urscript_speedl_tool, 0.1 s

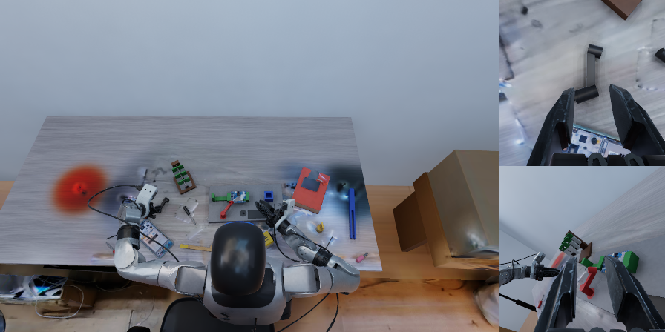R 19 918 374, -67 1 74, 48 77 42, 25. L -381 1003 394, 18 87 45, 93 0 -37, 33. Camera 1049, -2 87 50, 100 2 0

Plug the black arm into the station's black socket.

speedl(in_tool([0.000, 0.000, 0.000, 0.00, 0.00, 0.00]), a=5) # right
rq_move(177) # right
speedl(in_tool([-0.013, 0.008, 0.001, -0.01, -0.04, 0.03]), a=5) # left
rq_move(155) # left
